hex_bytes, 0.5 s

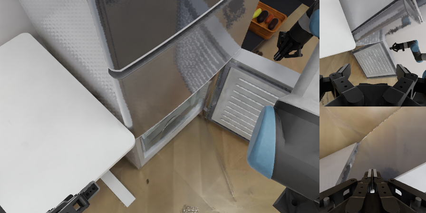R 463 856 663, -29 95 -10, 33 0 -94, 2. L -147 539 92, 46 51 72, 63 -76 13, 85. Camera 757, 0 89 46, 100 0 0

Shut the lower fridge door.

7A586581A81B7EE84CFA5800800800800800800000
